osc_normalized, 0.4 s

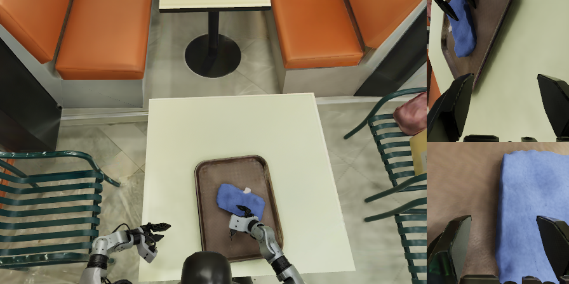R 290 -97 26, 54 51 -67, 84 -31 44, 57. L 210 169 105, 24 -75 -62, -44 48 -76, 59. Camera 69 6 1173, 42 -1 -91, 1 -100 1

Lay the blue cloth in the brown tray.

[-0.019, -0.013, 0.025, -0.001, -0.009, -0.005, -0.72, 0.000, 0.000, 0.000, 0.000, 0.000, 0.000, -0.46]
